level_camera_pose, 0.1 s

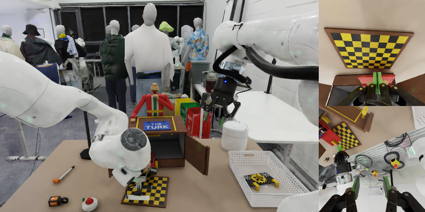R 194 299 678, -35 87 -35, 84 13 -52, 55. L -80 549 687, -2 82 57, -100 0 -4, 0. Camera 623, 0 33 94, 100 1 0
R548575419465587465584513448055 L480637422498582557400500496000

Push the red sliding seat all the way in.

R548575419465587465584513447055 L481637429498582557400500496000
